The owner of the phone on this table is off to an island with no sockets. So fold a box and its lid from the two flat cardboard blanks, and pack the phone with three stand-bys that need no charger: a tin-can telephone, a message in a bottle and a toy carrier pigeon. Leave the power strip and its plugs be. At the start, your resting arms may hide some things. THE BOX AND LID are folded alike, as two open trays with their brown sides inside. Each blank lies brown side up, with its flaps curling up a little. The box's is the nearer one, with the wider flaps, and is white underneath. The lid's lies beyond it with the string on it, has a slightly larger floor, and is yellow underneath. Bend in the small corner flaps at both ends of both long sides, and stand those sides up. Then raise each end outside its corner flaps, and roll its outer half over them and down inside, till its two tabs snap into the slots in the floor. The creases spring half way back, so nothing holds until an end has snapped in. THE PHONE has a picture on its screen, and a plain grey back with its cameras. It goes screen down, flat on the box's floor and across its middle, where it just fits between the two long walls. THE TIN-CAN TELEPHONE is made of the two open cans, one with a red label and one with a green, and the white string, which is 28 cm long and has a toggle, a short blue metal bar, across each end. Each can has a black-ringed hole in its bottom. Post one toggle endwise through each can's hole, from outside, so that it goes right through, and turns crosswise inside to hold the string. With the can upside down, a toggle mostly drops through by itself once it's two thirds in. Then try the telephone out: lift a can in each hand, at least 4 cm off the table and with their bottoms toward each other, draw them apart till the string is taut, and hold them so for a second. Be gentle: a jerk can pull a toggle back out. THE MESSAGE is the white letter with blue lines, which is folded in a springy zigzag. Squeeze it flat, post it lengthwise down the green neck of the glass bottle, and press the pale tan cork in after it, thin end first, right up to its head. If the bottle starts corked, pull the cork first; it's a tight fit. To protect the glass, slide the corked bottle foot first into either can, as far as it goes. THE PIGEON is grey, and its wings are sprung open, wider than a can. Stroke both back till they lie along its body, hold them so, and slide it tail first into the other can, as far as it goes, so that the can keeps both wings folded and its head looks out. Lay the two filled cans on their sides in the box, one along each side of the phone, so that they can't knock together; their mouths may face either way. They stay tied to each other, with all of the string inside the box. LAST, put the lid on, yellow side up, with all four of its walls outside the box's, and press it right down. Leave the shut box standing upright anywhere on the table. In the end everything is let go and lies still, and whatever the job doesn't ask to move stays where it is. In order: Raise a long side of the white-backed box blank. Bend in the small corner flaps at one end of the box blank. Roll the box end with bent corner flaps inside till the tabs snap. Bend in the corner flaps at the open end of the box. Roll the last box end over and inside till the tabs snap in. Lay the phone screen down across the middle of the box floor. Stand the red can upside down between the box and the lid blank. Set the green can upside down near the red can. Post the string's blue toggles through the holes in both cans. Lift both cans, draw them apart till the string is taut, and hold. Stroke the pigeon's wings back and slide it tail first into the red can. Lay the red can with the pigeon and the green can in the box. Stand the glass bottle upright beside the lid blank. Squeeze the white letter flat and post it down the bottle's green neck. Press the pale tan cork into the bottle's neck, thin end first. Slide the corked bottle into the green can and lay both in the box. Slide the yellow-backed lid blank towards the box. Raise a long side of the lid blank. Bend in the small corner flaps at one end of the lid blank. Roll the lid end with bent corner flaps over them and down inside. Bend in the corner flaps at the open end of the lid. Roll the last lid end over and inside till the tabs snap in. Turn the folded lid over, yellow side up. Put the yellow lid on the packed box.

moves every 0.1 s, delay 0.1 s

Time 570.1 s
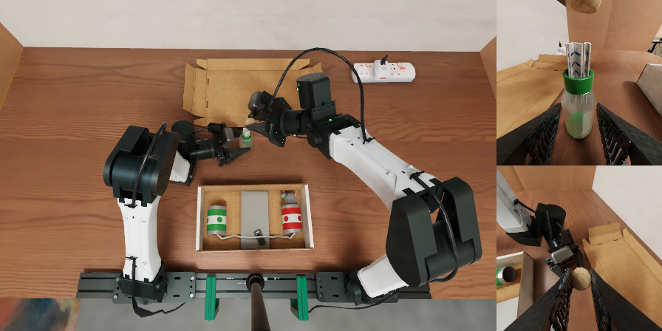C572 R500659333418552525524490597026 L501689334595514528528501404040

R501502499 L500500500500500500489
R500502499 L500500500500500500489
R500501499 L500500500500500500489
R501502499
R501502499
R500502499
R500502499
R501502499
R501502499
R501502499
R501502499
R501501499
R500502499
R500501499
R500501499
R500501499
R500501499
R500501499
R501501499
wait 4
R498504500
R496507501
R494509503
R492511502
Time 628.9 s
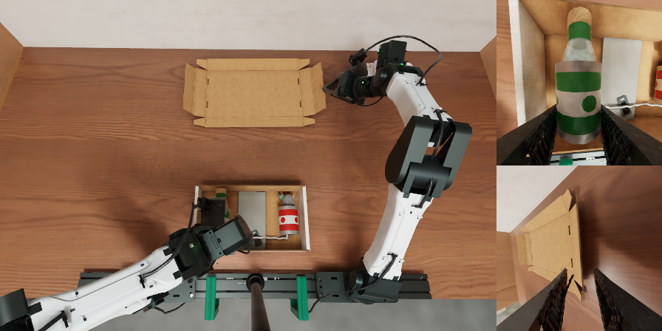C572 R562685375442572539578562501038 L483688269510593535599490501052

L499509500
L498508501
L498508502
L498508503
L498508503
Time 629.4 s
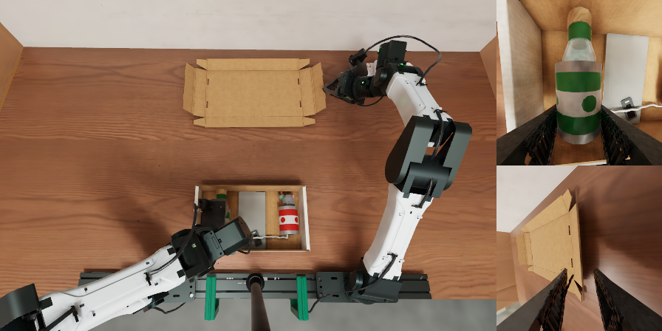C572 R562685375442572539578562501038 L483691269510593535599489500052

L498508504
L497508505
L497507505
L496505503
L497503502
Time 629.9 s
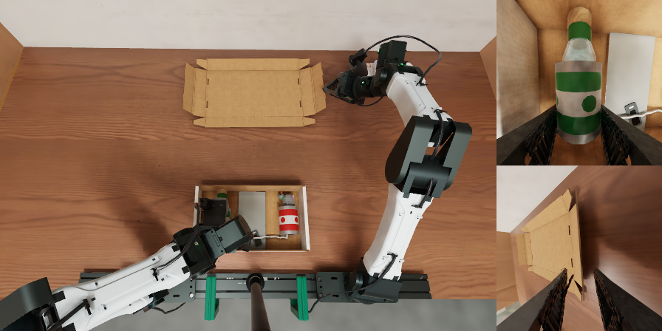C572 R562685375442572539578562501038 L483694271509593535599490501052

L498502502
L498502501
L498502501
L498501501
L499501501
L499501501
L499501501
hold
L499501501
hold
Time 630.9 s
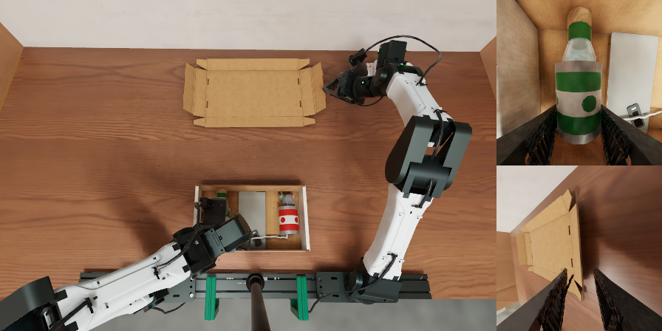C572 R562685375442572539578562501038 L482694271509593535600490501052

hold
hold
hold
hold
hold
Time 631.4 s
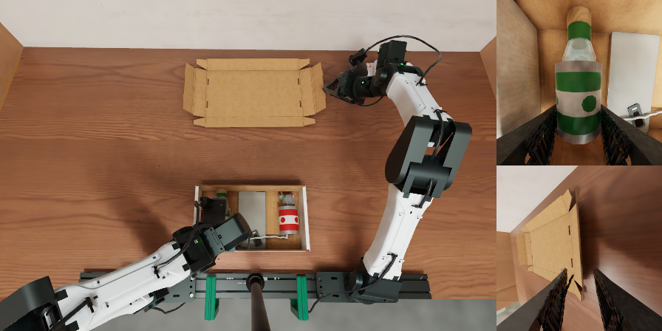C572 R562685375442572539578562501038 L483694271509593534600490500052

hold
L500500500500500500517
L500500500500500500517
L499500500500500501512
hold
hold
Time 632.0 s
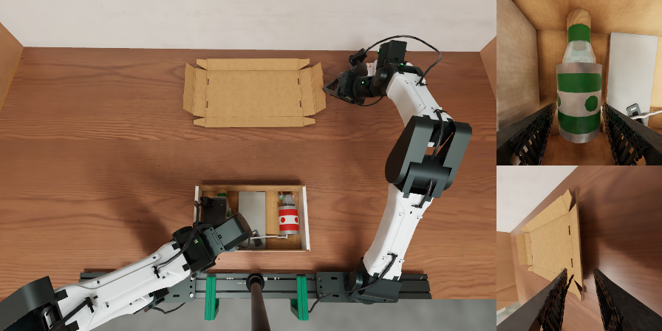C572 R562685375442572539578562501038 L483694271510593535599490500068

hold
hold
hold
hold
hold
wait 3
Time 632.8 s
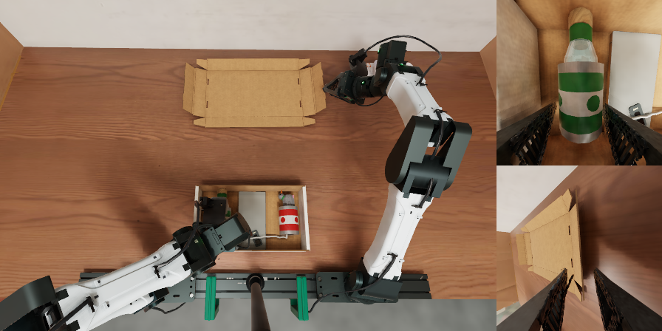C572 R562685375442572539578562501038 L482694271509594534600491500068

hold
L501477504
L501455507
L507435514502500495500
L512428517504500493500
L511451512503501494500
L510475506502502495500
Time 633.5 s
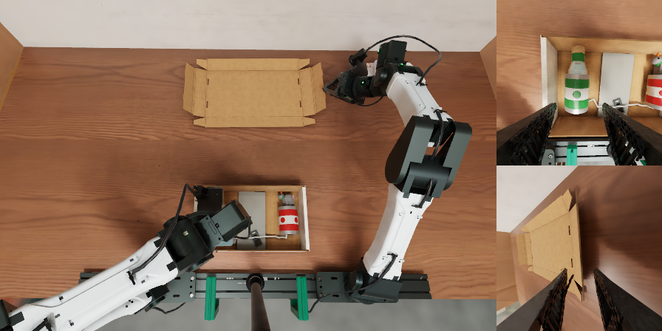C572 R562685375443572539578562501038 L481676274505594534600494502068

L505492501500502497500
L504495500500501497500
L504495500500501496500
L505495500500501496500
L505495500500501496500
L505495500500500496500
L505495500500500496500
L505495500500500496500
L505495500500500496500
L505495500500500496500
L504495500500500497500
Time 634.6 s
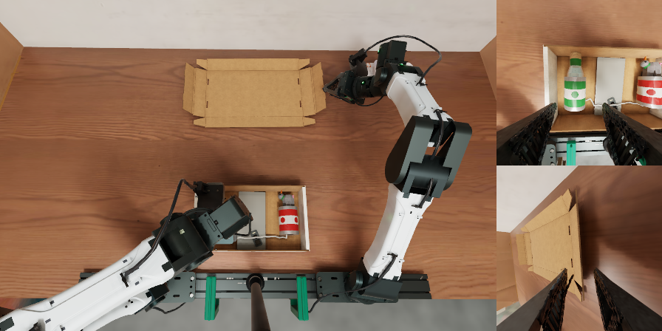C572 R562685375443572539578562501038 L481673274506594534600493501068

L504496501
L503497501
L502498501
L502498501
L502498501
L502498501
L502498501
L502498501
L501498501
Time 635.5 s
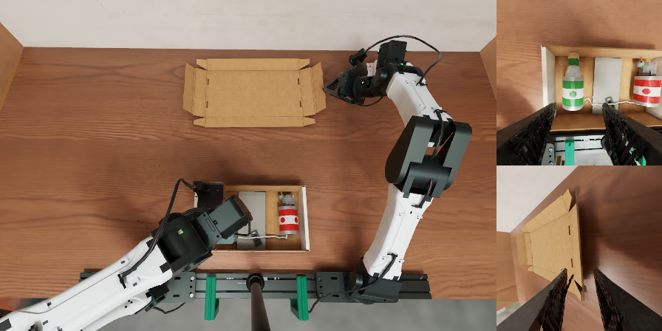C572 R562685375443572539578562501038 L482672274508594534600491500068

L501499500
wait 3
R497503501
R495506502
R493509502
R490512501
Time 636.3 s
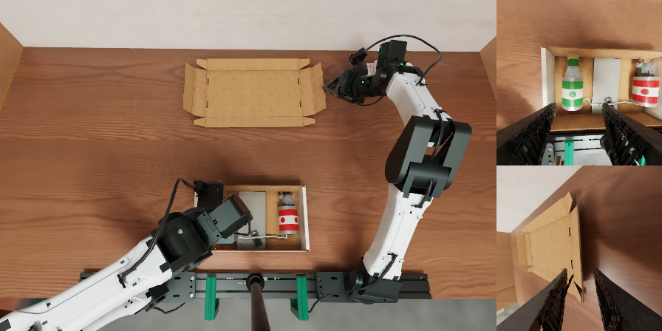C572 R562685376443571540579562502038 L482672275508594534600491501068

R488514500499501500500
R488514500
R490515495496501501500
R492517493494501501500
R492519494495501501500
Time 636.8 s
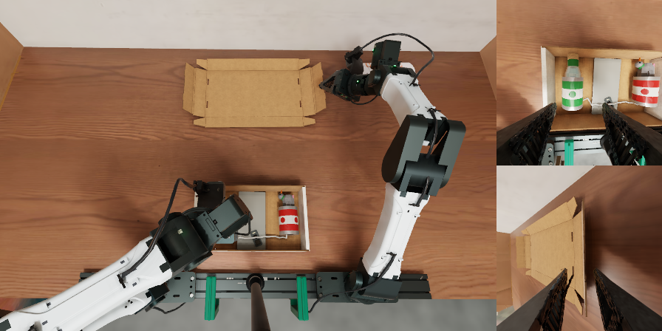C572 R560686378443570542579561505038 L482672275508594534600491501068

R492518495495501501500
R491517495495501501500
R490517495495501501500
R491516496496501500500
R493514496496501500500
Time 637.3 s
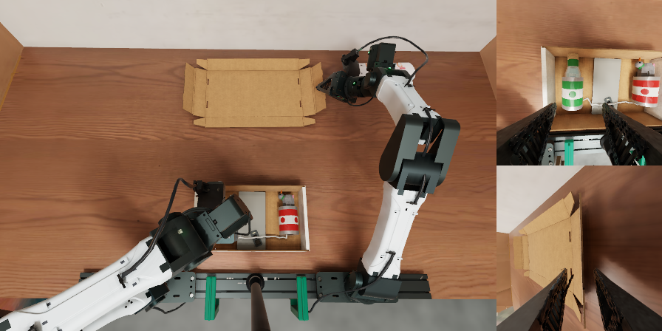C572 R558689379443570542579561504038 L482672275508594534600491501068

R494511495496501500500
R496510494496501501500
R496509494496501501500
R496509494496501501500
R496509495497501501500
R496509494497501501500
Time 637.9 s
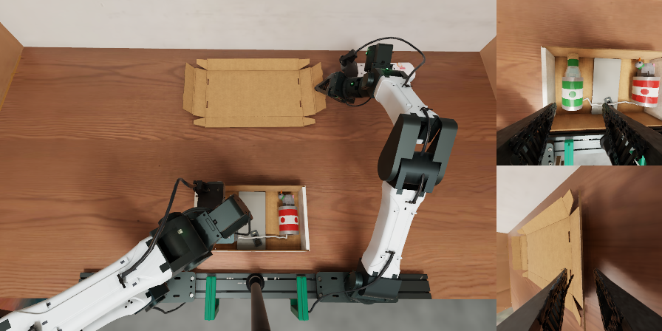C572 R558690379443571542579561504038 L482672275508594534600491501068

R496509494496501501500
R496510492495501501500
R495510492495501501500
R495510492495501501500
R496510492495501501500
R495510492495501501500
R495510492495501501500
R496510492495501501500
R496510492495501501500
R495510492495501501500
R495510492495501501500
R495510492495501501500
R495510492495501501500
R495510492495501501500
R496510492496500500500
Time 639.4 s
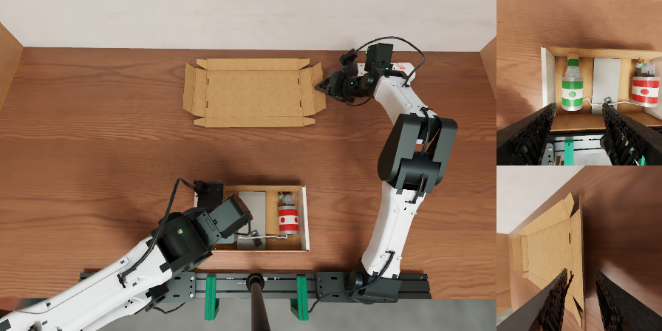C572 R558690380443570542579561504038 L482672275508594534600491501068

R497507494497500500500
R500504497
R500503497
R500503498
R500503497499500500462
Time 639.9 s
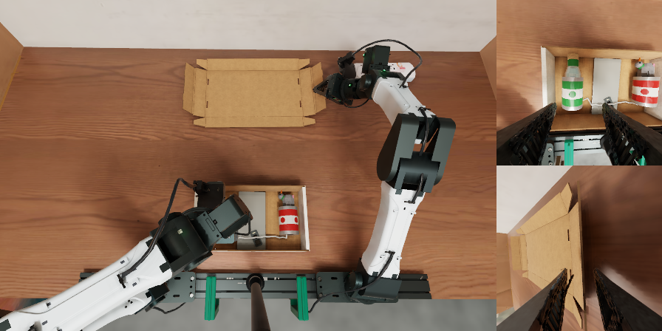C572 R557692378443571541579562503038 L482672275508594534600491501068

R500503498499500500462
R500503498499500500487
R500502498
R500501498
R500501498
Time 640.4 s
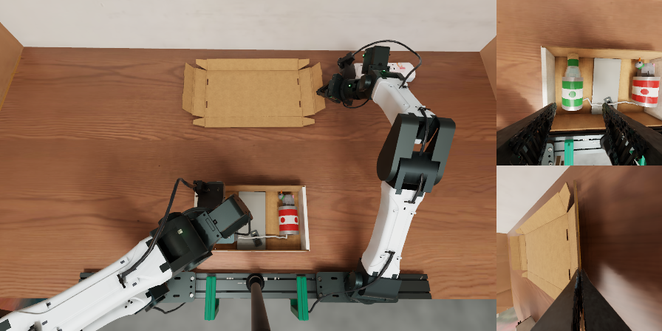C572 R557692378443571541579562502003 L482672275508594534600491501068

R500501499
R500501498
R500501498
R500501499
R501502498
R500501499
R500501498
R500501499
R500501499
hold
R500501499
hold
R501501499
R500501499
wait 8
R501497490 L499496515500507502500
R503494481 L498492529500515504500
R503491481500501500498 L499493528500516505500
R503477484504501500498 L501495528500522507496
R503474482504501499498 L501495532499525508500
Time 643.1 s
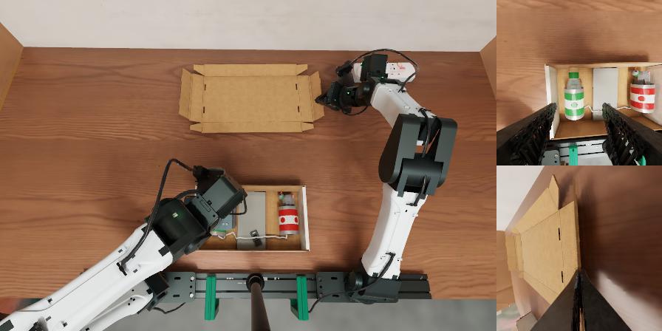C572 R556695371442573537578562500003 L482669283509593534599493492067

R503474486504501499498 L501496528499522507500
R503475487505501499498 L501498529500524508500
R502475486506501499498 L501498533500526508500
R502475490507501499498 L501499528500521506500
R502475489507501499498 L501501530499523507495
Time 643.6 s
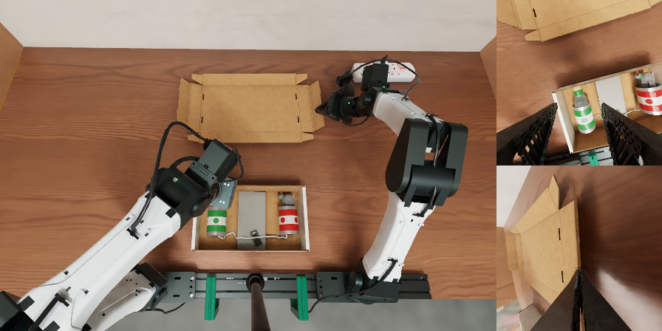C572 R555694362442574535578562498003 L481666297509594533595502469065

R502476487507501499498 L500502534499525507495
R503475491507501500498 L500503528499521506500
R502475490507501500498 L500505528499523507500
R501475487507501500498 L501504534500525507500
R501475490507501500498 L500505528499520506500
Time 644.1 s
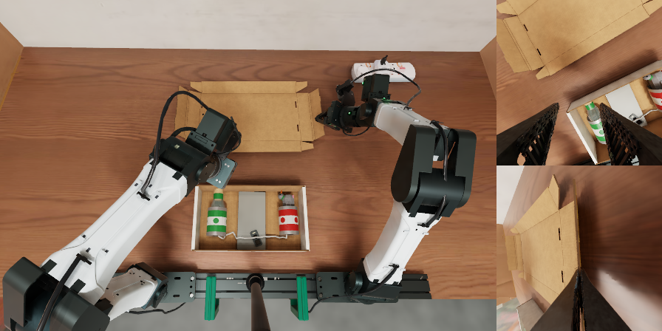C572 R554694354443574535578562498003 L481664308509594531586508450061

R501475490507501500498 L499507529499522507495
R501476488508501500498 L499505533499524507495
R501476491507501500498 L499506527498520506500
R501475491507501499498 L498509527498522507500
R501476489507501499498 L498508531498524507500
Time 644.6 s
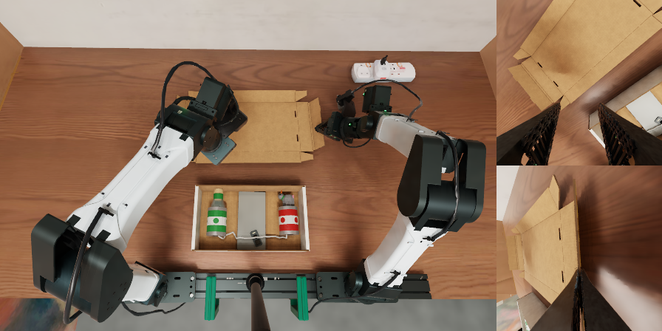C572 R554693346443574535578562497003 L481664322509595530570516430056

R502477492507501500498 L498508527498520505500
R501478491508500500498 L497512528497521506500
R501479489508500500498 L498513531497523507500
R500480491507500500498 L499513527498519505500
R500479492508500500498 L498519527498520506495
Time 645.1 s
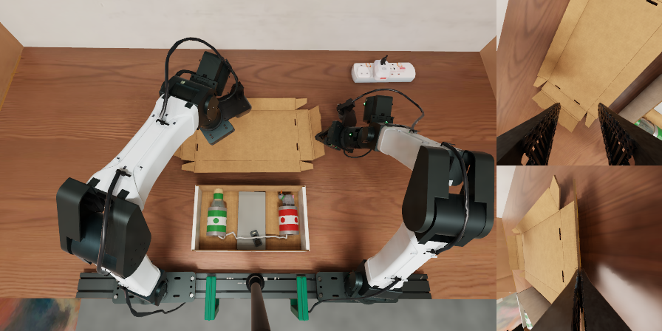C572 R553693338443574535579562497003 L480664335508595529553520417056

R501480491508500500498 L498522529497522506495
R501480492507500500498 L498522527497520505500
R501481495507500500498 L496529526497520506500
R502482496508500500498 L497529525497520506500
R502484496508500500498 L498529526497519505500
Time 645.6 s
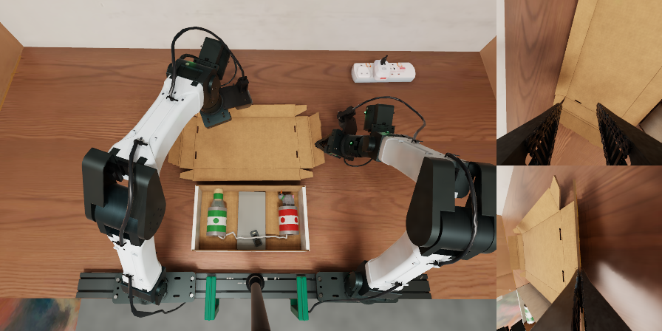C572 R552692332443574535579562497003 L480669347507596528532524408052

R502483500507500500498 L497525516497514504500
R501483502507500500498 L497523512497513503500
R502483502508500500498 L498520512497512502500
R502484501508500500498 L498521514497511502500
R502484502507500500498 L497523510496509502500
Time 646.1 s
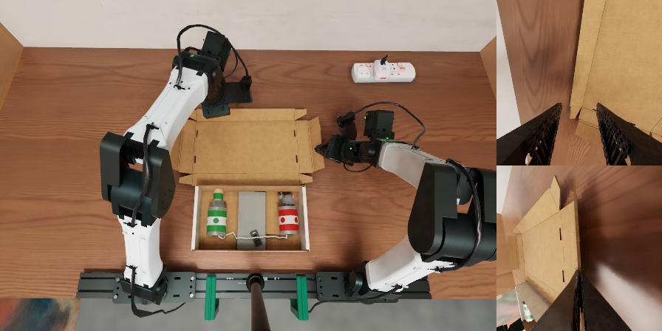C572 R552693329443574536579562497003 L480674355507596527514526405052

R502483504507500500498 L497523507496508502500
R502483504507500500498 L497520506496507501500
R502483504507500500498 L497519506496507501500
R502484504507500500498 L497519506496506501500
R502484504508500500498 L497521505496506501500
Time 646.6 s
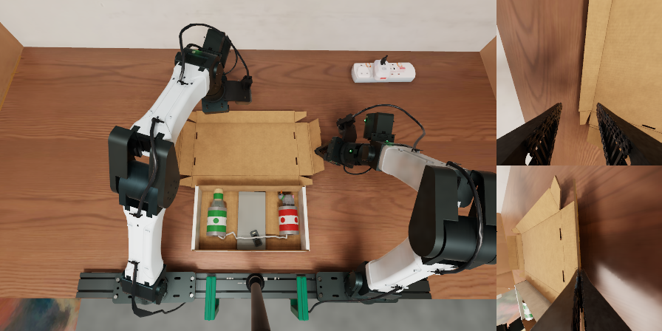C572 R552693327443574535579562497003 L480677359506596527507526404052

R502483505508500500498 L497520502496505501500
R503483506507500500498 L497518500496504500500
R503482507507500500498 L497515499496502500500
R503483507507500500498 L497515499497502500500
R503483507507500500498 L497515499496501500500
